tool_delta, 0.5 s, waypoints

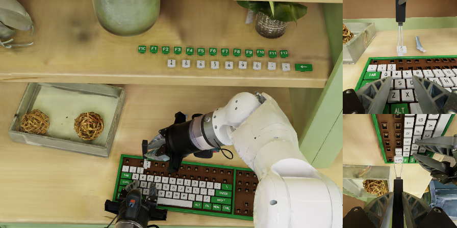R -41 1056 558, -72 68 10, -13 0 -99, 15. L -50 1164 512, 16 41 90, 98 -1 -17, 31. Camera 1196, 1 85 53, 100 -2 0

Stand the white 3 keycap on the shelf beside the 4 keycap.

R498501494500500501485 L545500518506529498501
